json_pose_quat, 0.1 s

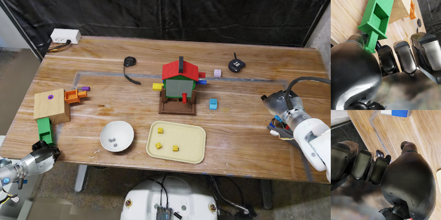R 438 -325 239, 28 -22 -93, -96 -15 -26, 35, tips 3 -135 244, 3 -180 244, 13 -139 144, 30 -147 140, 45 -146 122. L 351 500 40, 77 30 -57, 38 -92 2, 14, tips -36 147 235, -38 170 235, -17 145 149, 0 151 138, 18 158 128. Camera 38 19 900, 52 2 -86, 4 -100 0
{"right": {"position": [0.438, -0.325, 0.239], "rotation": [0.012, -0.735, 0.653, -0.182], "gripper": 0.035, "thumb": [0.003, -0.135, 0.244], "index": [0.003, -0.180, 0.244], "middle": [0.013, -0.139, 0.144], "ring": [0.030, -0.147, 0.140], "little": [0.045, -0.146, 0.122]}, "left": {"position": [0.351, 0.500, 0.040], "rotation": [0.081, -0.867, -0.178, -0.459], "gripper": 0.014, "thumb": [-0.036, 0.147, 0.235], "index": [-0.038, 0.170, 0.235], "middle": [-0.017, 0.145, 0.149], "ring": [0.000, 0.151, 0.138], "little": [0.018, 0.158, 0.128]}}

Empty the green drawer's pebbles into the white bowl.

{"right": {"rotation": [0.013, -0.735, 0.653, -0.182], "gripper": 0.036, "index": [0.003, -0.179, 0.244]}, "left": {"position": [0.355, 0.505, 0.046], "rotation": [0.074, -0.873, -0.172, -0.450], "gripper": 0.001}}
